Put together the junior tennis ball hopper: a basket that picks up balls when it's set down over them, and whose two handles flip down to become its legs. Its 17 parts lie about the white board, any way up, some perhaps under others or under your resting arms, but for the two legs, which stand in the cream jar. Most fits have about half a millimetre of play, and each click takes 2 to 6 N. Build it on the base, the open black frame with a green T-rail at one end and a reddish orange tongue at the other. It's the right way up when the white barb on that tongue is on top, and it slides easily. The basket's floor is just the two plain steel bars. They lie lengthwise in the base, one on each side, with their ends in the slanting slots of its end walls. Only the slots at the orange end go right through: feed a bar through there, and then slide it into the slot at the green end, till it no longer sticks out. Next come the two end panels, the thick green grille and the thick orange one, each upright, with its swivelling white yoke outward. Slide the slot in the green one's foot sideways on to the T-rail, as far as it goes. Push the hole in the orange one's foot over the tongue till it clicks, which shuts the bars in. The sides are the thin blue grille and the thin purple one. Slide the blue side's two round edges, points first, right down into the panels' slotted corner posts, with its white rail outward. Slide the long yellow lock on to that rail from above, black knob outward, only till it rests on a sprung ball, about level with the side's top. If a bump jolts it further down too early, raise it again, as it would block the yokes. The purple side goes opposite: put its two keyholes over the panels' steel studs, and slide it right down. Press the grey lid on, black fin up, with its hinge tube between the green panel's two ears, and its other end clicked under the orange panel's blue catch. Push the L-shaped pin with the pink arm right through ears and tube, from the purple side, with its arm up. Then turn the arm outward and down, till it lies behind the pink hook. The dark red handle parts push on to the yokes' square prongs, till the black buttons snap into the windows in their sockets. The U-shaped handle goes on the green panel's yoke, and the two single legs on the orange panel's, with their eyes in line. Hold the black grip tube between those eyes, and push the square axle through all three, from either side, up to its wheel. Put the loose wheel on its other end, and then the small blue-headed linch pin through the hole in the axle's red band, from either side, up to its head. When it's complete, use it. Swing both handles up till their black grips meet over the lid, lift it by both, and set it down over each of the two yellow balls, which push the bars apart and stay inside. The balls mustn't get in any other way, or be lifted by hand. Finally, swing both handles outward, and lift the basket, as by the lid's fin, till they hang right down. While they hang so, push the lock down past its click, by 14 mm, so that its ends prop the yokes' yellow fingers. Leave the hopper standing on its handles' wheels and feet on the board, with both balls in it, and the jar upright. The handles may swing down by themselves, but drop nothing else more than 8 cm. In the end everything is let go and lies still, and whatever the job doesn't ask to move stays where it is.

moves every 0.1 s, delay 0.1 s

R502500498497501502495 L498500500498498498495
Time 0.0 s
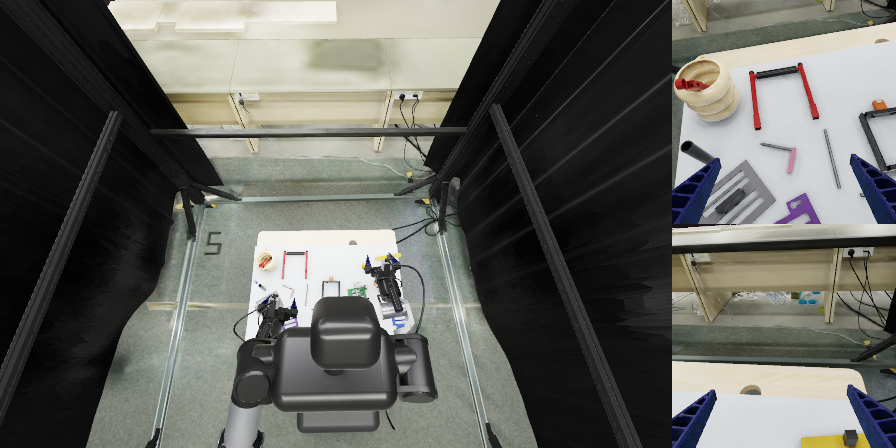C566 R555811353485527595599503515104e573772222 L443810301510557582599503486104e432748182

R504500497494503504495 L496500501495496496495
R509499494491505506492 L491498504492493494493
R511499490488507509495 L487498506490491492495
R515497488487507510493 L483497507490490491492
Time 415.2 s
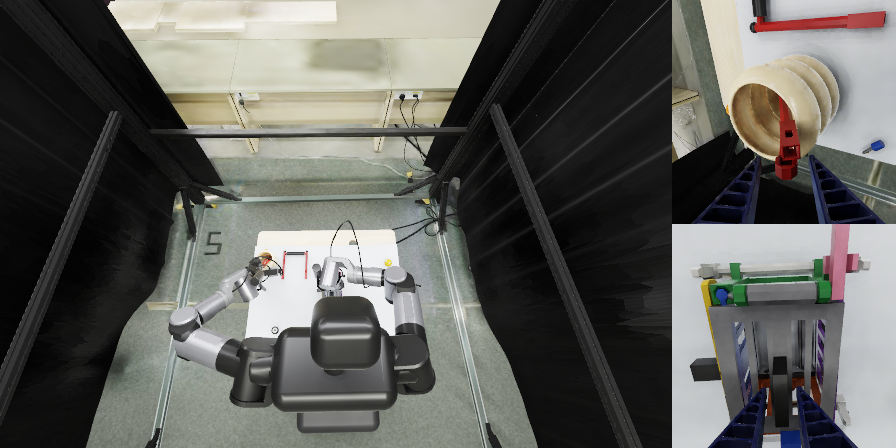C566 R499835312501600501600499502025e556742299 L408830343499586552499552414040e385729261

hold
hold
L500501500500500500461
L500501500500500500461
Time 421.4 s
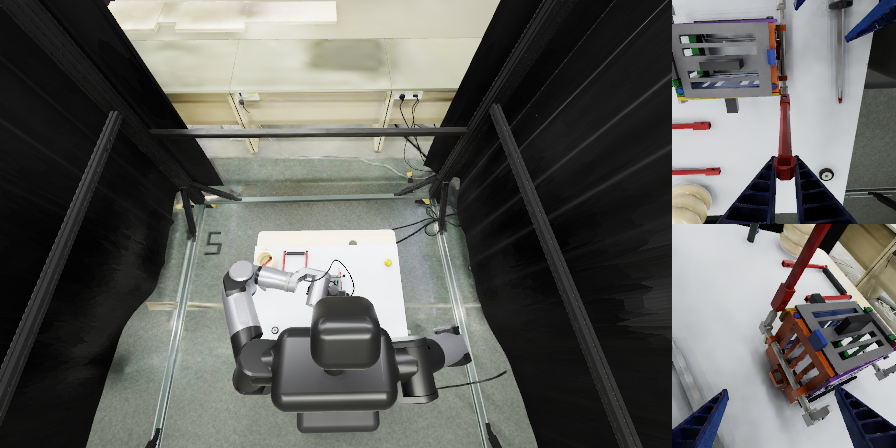C566 R509836282430545556538457582085e603757250 L485806294500600499503499400016e424727300

R502501496512496500500
R503504494511496499500e494507488
R502504495509497499500e495506488 Le500495502
R503503498508498500500 Le500494502
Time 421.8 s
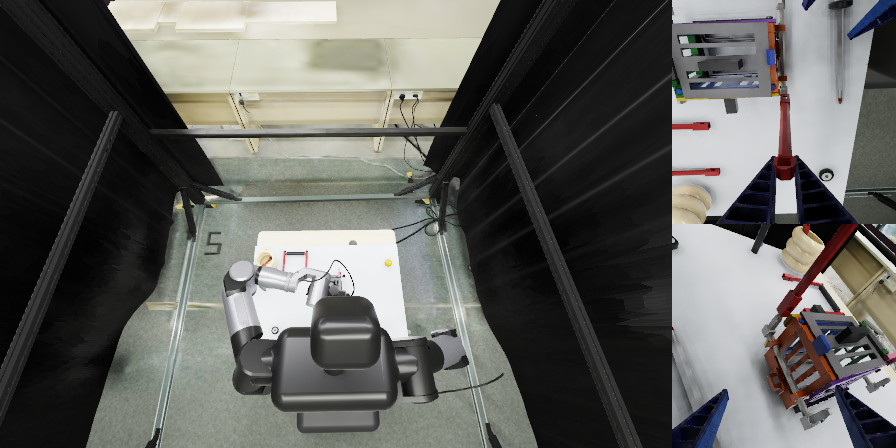C566 R509836280427536558534446577085e601759248 L485807294500600499503499400016e424727300

R502502499505499500500
R501502499
hold
hold
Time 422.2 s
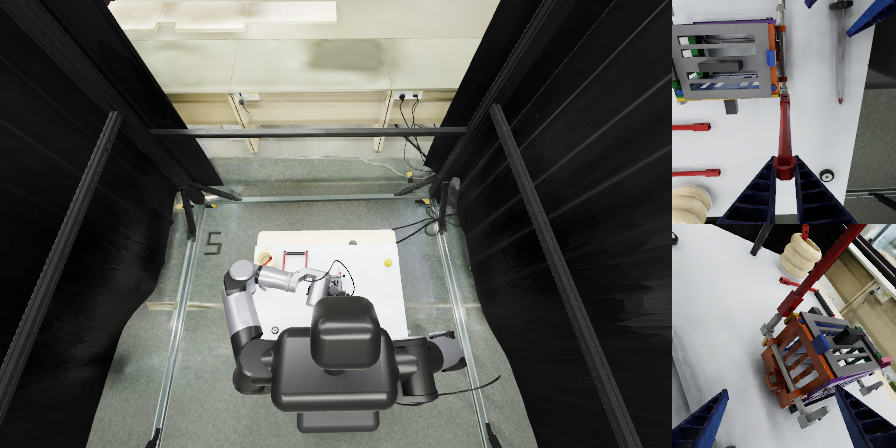C566 R510837280426532559533441574085e600760246 L485807294500600499503499400016e424726300

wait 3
L499501501
L498501503500501501490
L498501502
hold
hold
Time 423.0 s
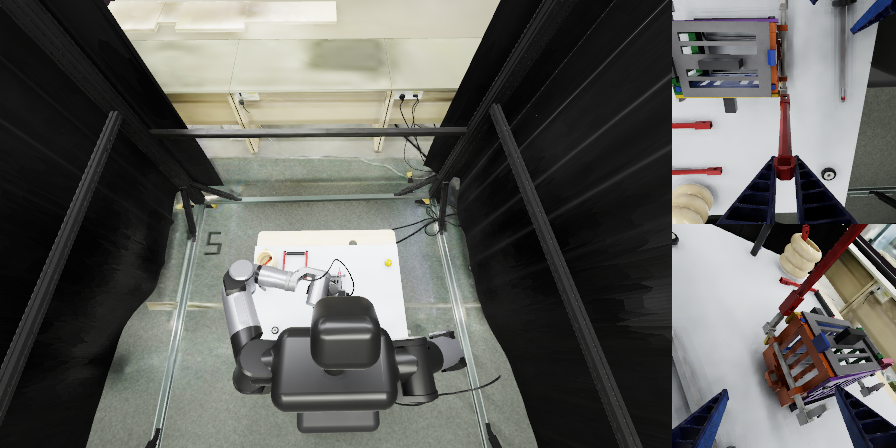C566 R510837280426532559533441574085e600760246 L484807295500600499503499400016e424726300

hold
L500500500
L501500499
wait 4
L500501500
hold
L500502500
L500504500
L501505500
